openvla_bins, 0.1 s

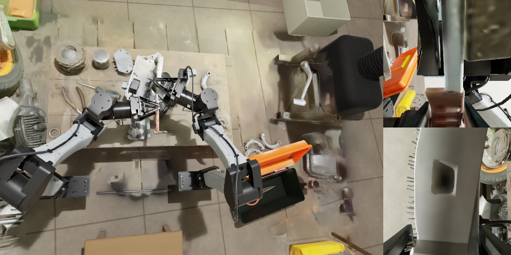R -119 -145 804, -90 -42 -13, -24 22 95, 57. L -117 -66 811, 95 -9 28, 26 -21 -94, 28. Camera 1278, 24 -20 -95

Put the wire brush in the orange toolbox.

128 128 128 128 128 128 42 128 128 128 128 128 128 142
